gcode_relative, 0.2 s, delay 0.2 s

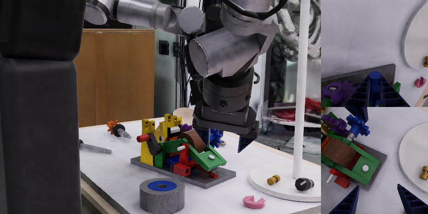R 308 -138 102, 38 56 -74, 74 -66 -12, 64. L 397 7 83, 8 -32 -94, 28 -90 33, 18. Camera -261 -909 385, 47 86 -21, 88 -48 0

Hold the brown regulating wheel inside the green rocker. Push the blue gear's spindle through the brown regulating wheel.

T1 G91 G1 X1.0 Y3.2 Z-1.2 A0.9 B0.9 C-1.7 S63.8
T2 G91 G1 X0.0 Y0.0 Z0.0 A0.0 B0.0 C0.0 S0.0
